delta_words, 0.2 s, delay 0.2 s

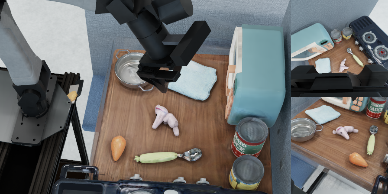R 48 791 581, 50 83 -23, -54 9 -84, 53. Camera 941, 0 83 56, 100 0 0

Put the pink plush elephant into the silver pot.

R left 8 down 49 away 2 tipaway 3 cw 11 tipleft 6 open 2
